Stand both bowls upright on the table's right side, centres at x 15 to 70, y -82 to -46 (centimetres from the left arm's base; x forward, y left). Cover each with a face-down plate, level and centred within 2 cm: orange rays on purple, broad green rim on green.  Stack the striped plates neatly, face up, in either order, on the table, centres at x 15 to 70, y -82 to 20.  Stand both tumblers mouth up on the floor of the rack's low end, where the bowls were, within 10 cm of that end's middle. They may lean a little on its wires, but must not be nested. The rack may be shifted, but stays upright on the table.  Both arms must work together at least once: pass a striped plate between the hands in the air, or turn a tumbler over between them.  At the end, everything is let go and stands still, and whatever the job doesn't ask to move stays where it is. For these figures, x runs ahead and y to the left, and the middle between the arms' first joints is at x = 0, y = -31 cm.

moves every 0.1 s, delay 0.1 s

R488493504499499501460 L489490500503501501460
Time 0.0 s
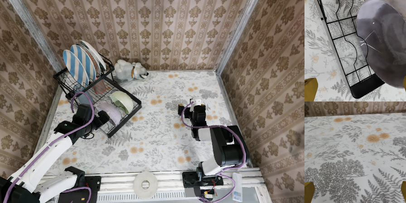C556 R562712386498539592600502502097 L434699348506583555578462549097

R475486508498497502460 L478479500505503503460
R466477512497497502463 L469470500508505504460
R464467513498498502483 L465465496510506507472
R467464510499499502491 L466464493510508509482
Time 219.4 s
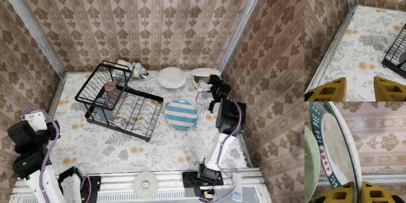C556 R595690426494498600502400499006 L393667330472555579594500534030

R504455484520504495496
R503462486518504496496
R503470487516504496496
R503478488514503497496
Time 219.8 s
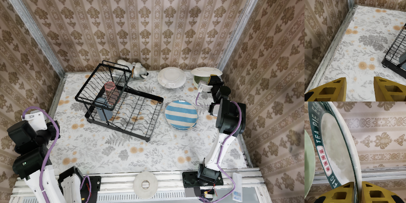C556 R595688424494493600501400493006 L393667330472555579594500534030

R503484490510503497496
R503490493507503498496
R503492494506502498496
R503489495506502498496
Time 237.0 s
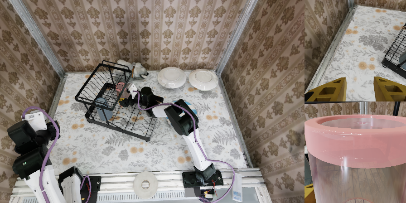C556 R459703399410510542543502590075 L393667330472555579594500534030

R535470479507497502490
R537469480501498502490
R539469479494499502490
R539465476490499503490
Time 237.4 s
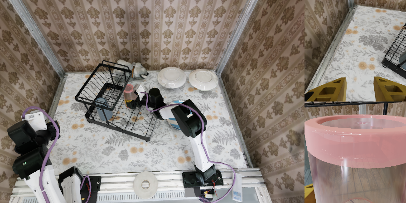C556 R470701394410513542543504590075 L393667330472555579594500534030

R539463476486500504490
R538466477484500505490
R537473477479502506490
R537479477476503507490
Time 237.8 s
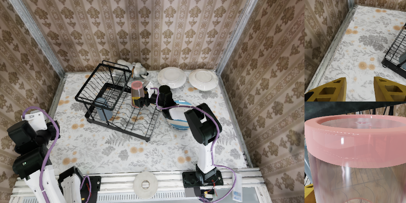C556 R482690390411513543545515588075 L393667330472555579594500534030

R534485481474506508490
R531488485474509509490
R526492489476510510490 L505489509502501500500
R523495491479511510490 L510478518505502500500
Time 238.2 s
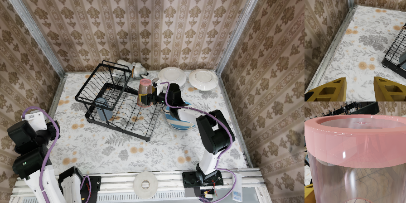C556 R492684387413516547549536579075 L393667330472555579594500534030

R520497493482510509490 L511470523507503500500
R520496495484510509490 L512464524509501499500
R521493495485510509490 L515462524511500498500
R521491494486511510490 L521461524512502497500
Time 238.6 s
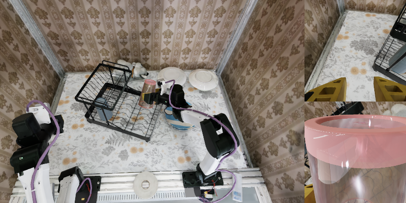C556 R497684386416518551552554567075 L400661336480553582597498525030

R521490493486511510490 L522461522512501495500
R520491493487511510490 L522461520512500494500
R521492494487511511490 L525461519512500493500
R517494495490508508490 L515470514510498494500
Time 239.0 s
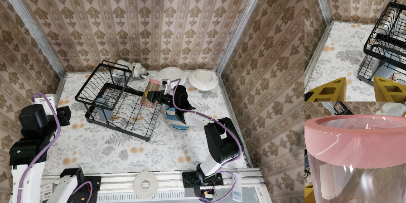C556 R501681385419518556552567554075 L410653343489547587598493516030

R517495494490508508490 L516471512510497493500
R517494494490509509490 L521471512510498492500
R520493492489510510490 L532467514511502490500
R517493494492508507490 L520472512510499492500
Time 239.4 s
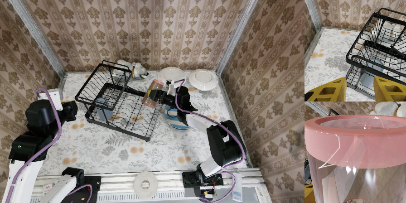C556 R504681385421518559549576542075 L419647346496543590599487510030

R517493494492508508490 L519474512510498491500
R517494493491508509490 L525474512510499490500
R519496492489509510490 L535471513511502488500
R516495493492508508490 L523475512509500490500
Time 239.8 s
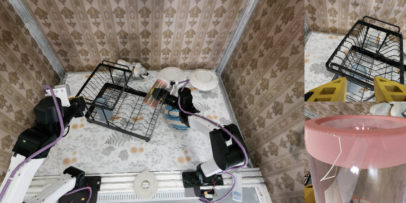C556 R508680384424518562546583532075 L429643349504538592598480504030

R517495494492508508490 L523479512509499489500
R517496493491509509490 L528481512509500488500
R520496492489510511490 L539482512509502487500
R521496491489510512490 L541489514508502487500
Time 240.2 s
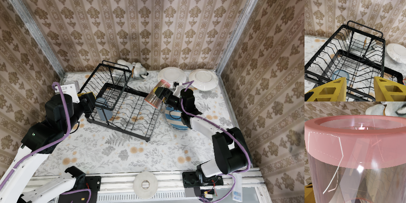C556 R511679383427518566540589521075 L439641353511534594596473498030

R521495491489511513490 L540496514506502487500
R521496492489511513490 L540502515505502488500
R516498493492508509490 L526501511504500490500
R516498494492508509490 L528500510505501489500
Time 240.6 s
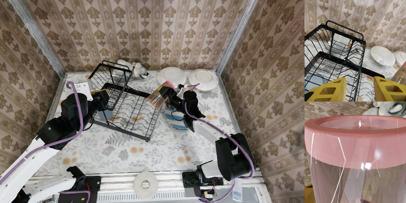C556 R515678382430517570531595507075 L453642357520529594593465491030

R517499493492509510490 L532499510505502488500
R519499491490510512490 L542503510505504487500
R516498492493508509490 L532502509504502490500
R516498493493508509490 L531504506504502489500
